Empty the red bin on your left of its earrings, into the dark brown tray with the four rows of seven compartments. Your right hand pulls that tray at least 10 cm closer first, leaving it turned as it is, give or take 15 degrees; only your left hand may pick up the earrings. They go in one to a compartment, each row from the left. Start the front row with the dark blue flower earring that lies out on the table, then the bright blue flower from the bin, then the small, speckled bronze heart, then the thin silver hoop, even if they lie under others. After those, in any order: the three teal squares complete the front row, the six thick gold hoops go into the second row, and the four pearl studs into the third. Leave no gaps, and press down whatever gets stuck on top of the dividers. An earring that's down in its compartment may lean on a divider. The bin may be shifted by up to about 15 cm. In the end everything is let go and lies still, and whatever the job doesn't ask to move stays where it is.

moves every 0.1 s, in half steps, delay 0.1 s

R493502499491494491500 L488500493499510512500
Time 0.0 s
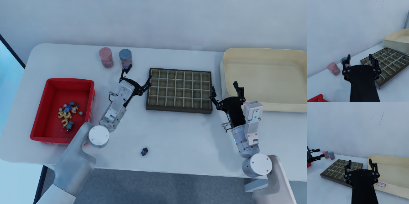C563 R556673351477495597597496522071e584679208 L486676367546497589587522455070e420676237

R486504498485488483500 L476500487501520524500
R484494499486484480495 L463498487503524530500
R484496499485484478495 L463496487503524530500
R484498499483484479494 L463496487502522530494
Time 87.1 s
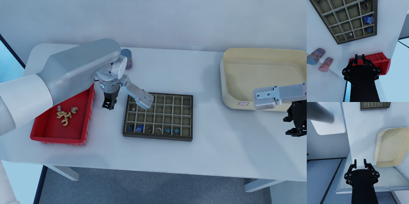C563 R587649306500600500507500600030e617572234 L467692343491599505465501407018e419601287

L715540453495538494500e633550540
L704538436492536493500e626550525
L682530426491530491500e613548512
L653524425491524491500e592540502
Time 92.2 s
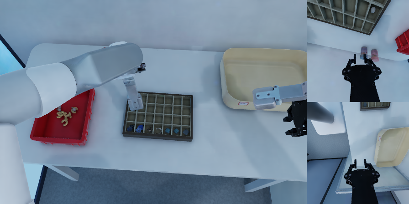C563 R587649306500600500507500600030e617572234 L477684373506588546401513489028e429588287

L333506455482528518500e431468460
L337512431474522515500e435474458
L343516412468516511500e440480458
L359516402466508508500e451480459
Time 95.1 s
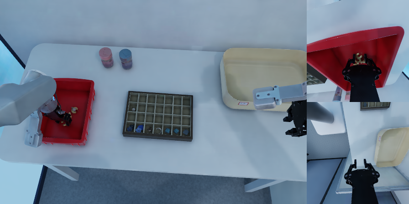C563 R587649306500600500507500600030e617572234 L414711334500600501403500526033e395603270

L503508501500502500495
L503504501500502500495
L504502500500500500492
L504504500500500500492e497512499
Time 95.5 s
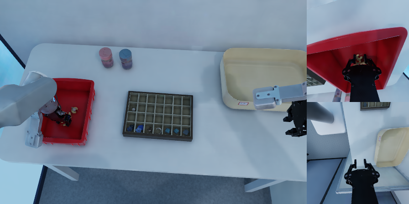C563 R587649306500600500507500600030e617572234 L414712334500600501403500526029e395604271

L504504500499500498492e497512499
L501504497497500499492
L498490496498500501492
L498478496498500501495
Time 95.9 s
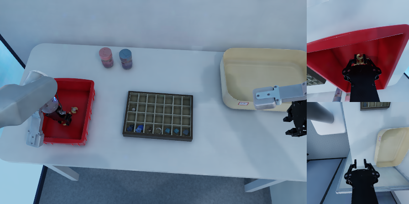C563 R587649306500600500507500600030e617572234 L415712334500600500403500526024e395604270

L505448502500500500506
L511426504
L520418508
L524420508
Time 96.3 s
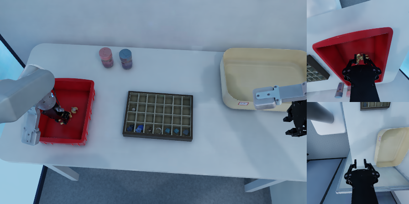C563 R587649306500600500507500600030e617572234 L416703333499600499403500526024e394601269

L526426507
L528432507
L516460506
L505482506
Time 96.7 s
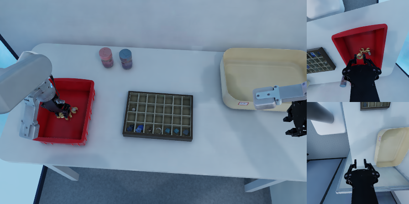C563 R587649306500600500507500600030e617572234 L420690334500600499403500525024e394595267

L501496502
hold
L503496501
L501496502
L501496502
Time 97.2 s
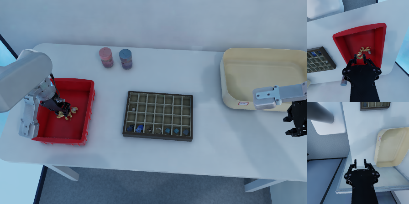C563 R587649306500600500507500600030e617572234 L420689334500600500403500526024e394593267

L503498501
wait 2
L507500505e502500504
L530502516504500500500e514498515
L561508530506502499500e532496533
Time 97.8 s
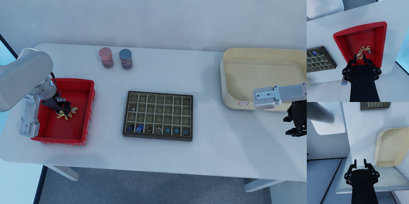C563 R587649306500600500507500600030e617572234 L422688335500600501403500526024e395593268

L591512536504502500500e549498550
L613518536504500500500e562502559
L632526529e573506562
L639532515500498500500e581512561
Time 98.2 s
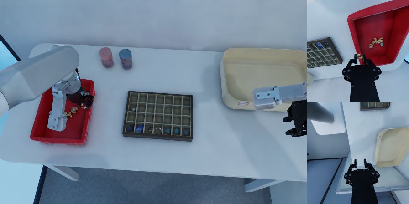C563 R587649306500600500507500600030e617572234 L441690342501600505403500525024e405593277

L640534499496496500500e583516555
L630536483494496501500e581518547
L612534474495496503500e571518536
L584528472493498504500e557516526
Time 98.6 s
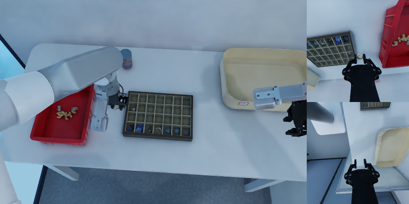C563 R587649306500600500507500600030e617572234 L468696342501600503402500521024e420595286

L553518481494500501500e537512516
L521508492e514506506
L502504499
hold
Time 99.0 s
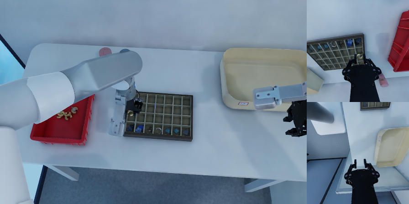C563 R587649306500600500507500600030e617572234 L477699338500600500402500520024e426598290

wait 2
L500518500
L500534500
L501534497
L501524497
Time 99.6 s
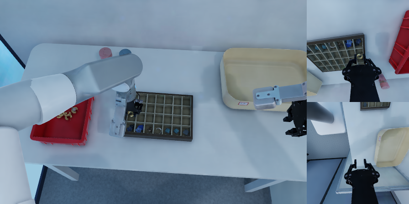C563 R587649306500600500507500600030e617572234 L477702339500600500402500520024e427599290

L500516500
L500514500
L499510498500500500514
L499506498500500500511
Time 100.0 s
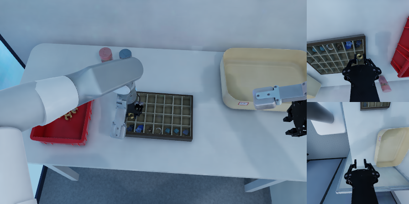C563 R587649306500600500507500600030e617572234 L477705339500600500402500520025e427601291

L499502498500500500507
hold
L499482498
L497464499
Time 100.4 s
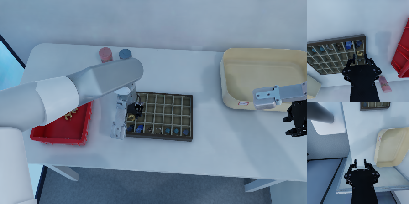C563 R587649306500600500507500600030e617572234 L478705338501600500402501520034e427601290

L487442504
L478430506
L486452507
L494482505
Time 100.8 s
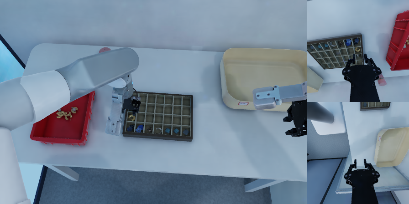C563 R587649306500600500507500600030e617572234 L475695339500600500402501520034e425596289

hold
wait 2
L472496511501488502500e488498495
L399488538505456502500e455494480
L305478562507418501500e412492456
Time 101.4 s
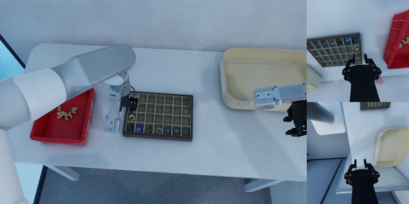C563 R587649306500600500507500600030e617572234 L471693340500600500401500513034e421595287

L237472553504392500500e389496436
L225478516502388499500e387502424
L264488482499404498500e406506426
L348494472498438496500e441506447
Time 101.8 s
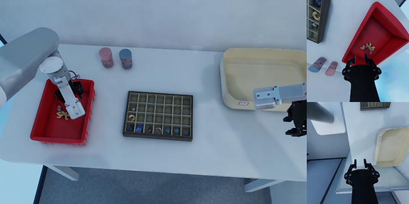C563 R587649306500600500507500600030e617572234 L423690346499600502417500445034e404594276

L436496487499474498500e475502477
L487498500500494500500
L499498503
hold
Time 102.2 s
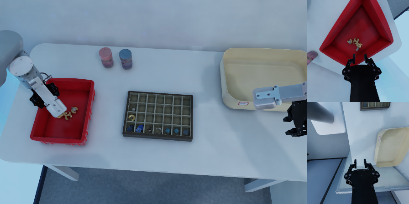C563 R587649306500600500507500600030e617572234 L410689344500600501429500430034e398595271

hold
L502518504494494505500
L504538503487490511500
L507552501482490513500
L504554500483488515500e543548546
L503554501483488515500e546556544
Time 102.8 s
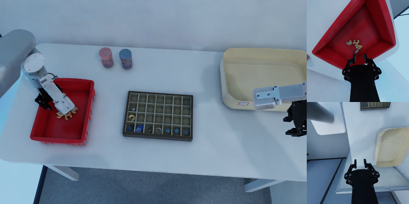C563 R587649306500600500507500600030e617572234 L410695345493599492434489425034e404599278

L509556500481488511500
L503552496488494508500
L501550493
L496538491
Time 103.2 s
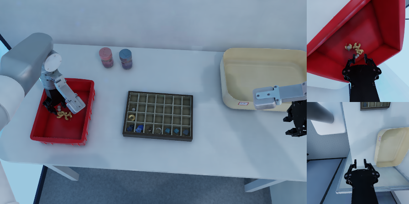C563 R587649306500600500507500600030e617572234 L411705344487598482440478423034e412608284

L495526494
L496518495
L496514497
L498508496500502500495
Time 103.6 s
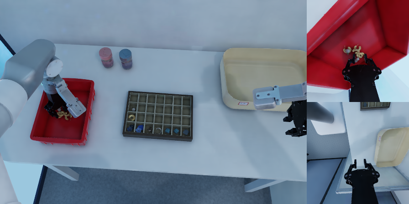C563 R587649306500600500507500600030e617572234 L410710344487598482441478423034e412610285

L499504498500502500495
L499502498500500500492
L497502499500500500492
L497502499500500500492
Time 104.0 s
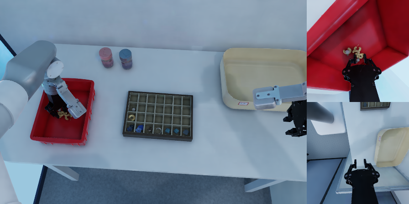C563 R587649306500600500507500600030e617572234 L410711343487598482440478423027e412611285

L497502499500500500492
L497488499500500500492
L497476499500500500495
L504450500507500496495
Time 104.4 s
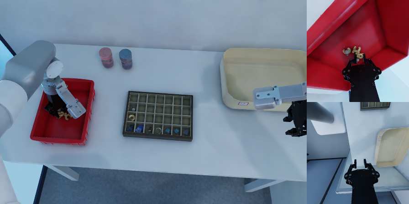C563 R587649306500600500507500600030e617572234 L410710343487597482440478423024e411609284

L512432501515500490506
L515424504518500487500e441454453
L517424503518498487500e447462450
L525432501517498485500
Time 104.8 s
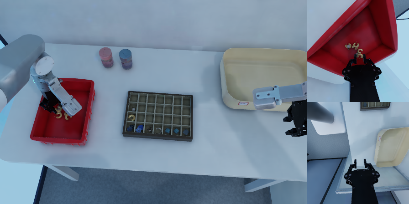C563 R587649306500600500507500600030e617572234 L412698343493599491439488422024e403602277

L528436502517500485500
L517462503512500492500
L505484502
hold
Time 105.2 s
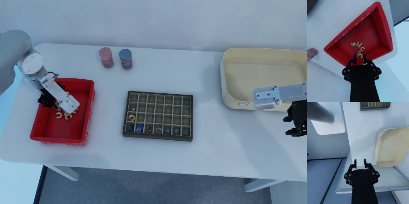C563 R587649306500600500507500600030e617572234 L416689343500600499439500421024e396597271

hold
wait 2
L517500507500508500500e509500509
L562502518501524502500e529498528
L629510526502546504500e558498554
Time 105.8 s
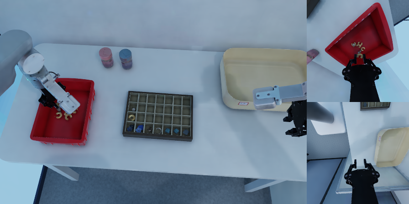C563 R587649306500600500507500600030e617572234 L418688344500600500436500423024e398597272

L686520520502564504500e585502570
L725530499499576503500e603508574
L735536474496578502500e611516568
L721540452495572498500e610520556
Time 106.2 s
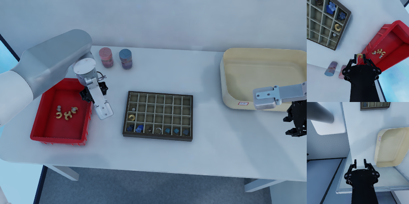C563 R587649306500600500507500600030e617572234 L454692347498600502409499458024e413597284

L681536443494558496500e590518538
L616524454495536498500e560514522
L549510478497514499500e527506509
L513504494
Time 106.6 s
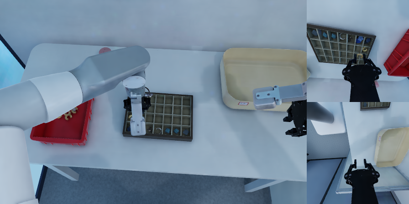C563 R587649306500600500507500600030e617572234 L485697338500600500400500491024e429600291

hold
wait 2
L501524497
L501548497
L497544495
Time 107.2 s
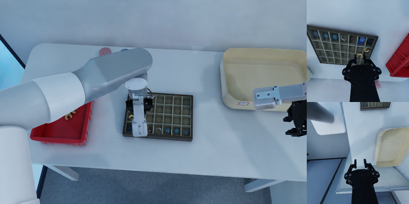C563 R587649306500600500507500600030e617572234 L486700338501600500400501492024e430601291

L498528496
L500516500
L499514498
L499510498500500500514
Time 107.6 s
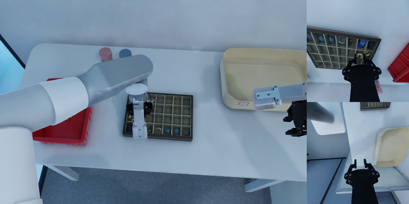C563 R587649306500600500507500600030e617572234 L486705338500600500400500492024e431604292

L500506500500500500511
L500502500500500500507e507492501
Le507490501
L498480501
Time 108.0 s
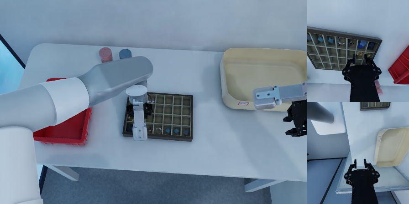C563 R587649306500600500507500600030e617572234 L486706338501600500400501492034e431604292

L498462501
L490440503
L480430505
L486452507
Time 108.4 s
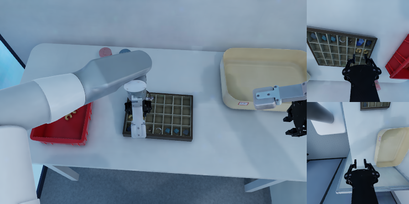C563 R587649306500600500507500600030e617572234 L484698337500600499400500492034e430600291

L495482504
hold
hold
hold
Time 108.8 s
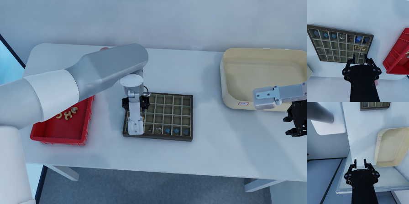C563 R587649306500600500507500600030e617572234 L483694338500600500400500492034e428597290

hold
L491498504500494500500e497496499
L468496516502478499500e486494494
L434492534504456500500e470490488
L401490544504436500500e457488481
L374486548504422500500e448484476
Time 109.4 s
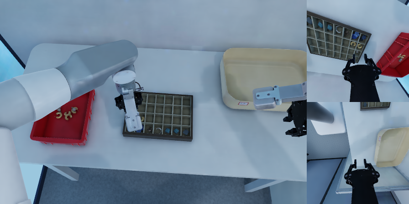C563 R587649306500600500507500600030e617572234 L475693342501600501405501470034e424596288

L354484543503412501500e443484470
L346484531503408501500e441486466
L348486517500410500500e442488464
L358488501497418499500e447490464
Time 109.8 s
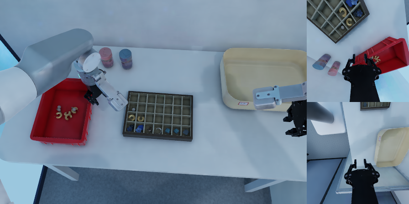C563 R587649306500600500507500600030e617572234 L447691349500600502441502419034e413593283

L377490494497428499500e455492467
L408492489497446499500e466494472
L445494491497468499500e480496483
L476496496500486500500e492498493
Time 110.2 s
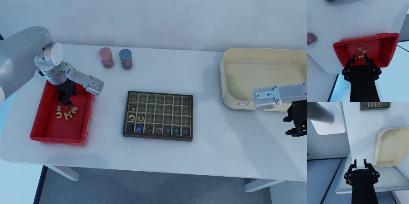C563 R587649306500600500507500600030e617572234 L426689347500600500483500402034e405592277

L492498502
hold
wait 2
L500520500500500500495
L500538500500500500495
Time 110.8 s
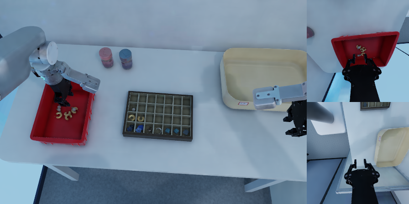C563 R587649306500600500507500600030e617572234 L424689347500600500487500401033e404592276

L500550496498500501492
L500552496498500501492e491546504
L500550496498500501493e488550503
L504552494
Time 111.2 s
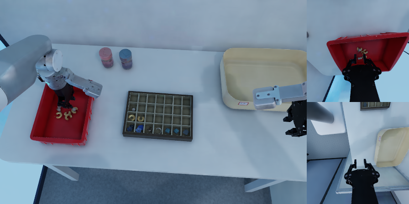C563 R587649306500600500507500600030e617572234 L424698347499600501486500401024e404597278

L500552496
L501548497
L504538498
L504526498e498526501
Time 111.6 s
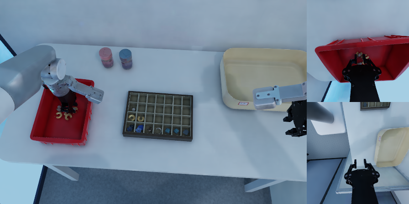C563 R587649306500600500507500600030e617572234 L423707347500600500487500401022e404604279

L503516501e495524498
L501514497
L498510496500500500495
L499504498500500500495
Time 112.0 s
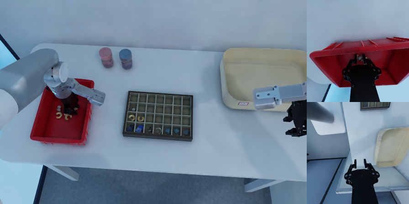C563 R587649306500600500507500600030e617572234 L424710347500600500487500401021e404607279

L500502500500500500492
L500502500500500500492
L500504500500500500493
L500504500500500500495
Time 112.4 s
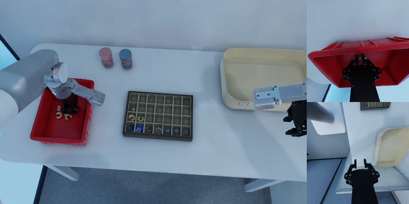C563 R587649306500600500507500600030e617572234 L424711346500600500487500401013e404607279

L500490500500500500495
L500476500500500500495
L501450502500500500506
L504432503
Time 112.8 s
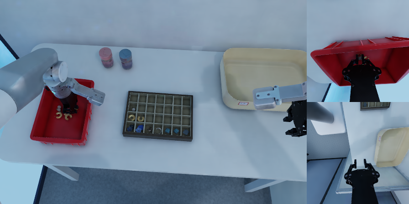C563 R587649306500600500507500600030e617572234 L424708346500600499487499401012e403606278

L506424504
L507426505
L509434505
L511438504
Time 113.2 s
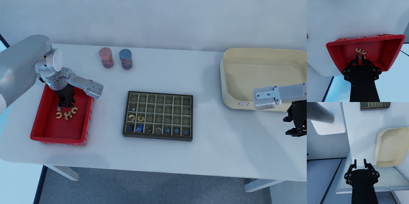C563 R587649306500600500507500600030e617572234 L425695346500600499487499401012e402600276

L506464504
L503486505
hold
hold
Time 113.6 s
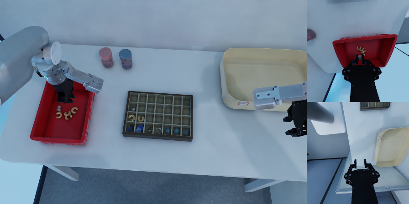C563 R587649306500600500507500600030e617572234 L426688347500600500486500401012e402597276

L513500505500506500500e507500505
L552508515501522502500e530502525
L605518524502544504500e560506546
L658532523502562504500e588514562
L692542511499570503500e608522565
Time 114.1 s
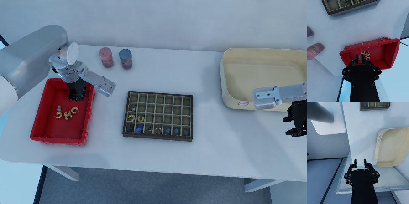C563 R587649306500600500507500600030e617572234 L440690350498600501466501406012e409598281

L706548488498572501500e616528559
L698548472496568497500e609530545
L664540462494554496500e591528531
L606526471496534497500e560520518
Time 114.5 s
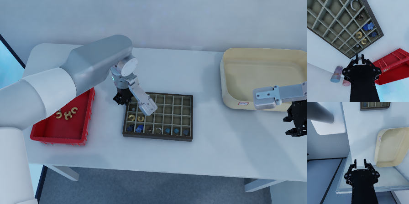C563 R587649306500600500507500600030e617572234 L478699348499600501426500432012e429602291

L546512484499514498500e525508506
L510504497
hold
hold
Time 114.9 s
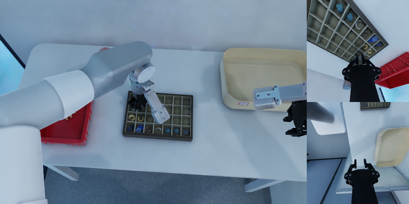C563 R587649306500600500507500600030e617572234 L487701345500600500420500440012e435604293

hold
L500510500
L500520500
L499522498
L501518497
L502514499e514492502
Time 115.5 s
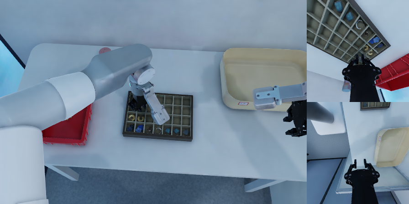C563 R587649306500600500507500600030e617572234 L487704345501600500420500440012e436606293

L502514499e516490501
L497504504502502504514
L499500503501500502511
L501498502500500500507
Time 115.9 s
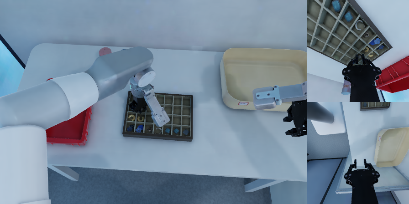C563 R587649306500600500507500600030e617572234 L487706345500600500420500440019e438605293

hold
L500480500
L497462499
L490440503
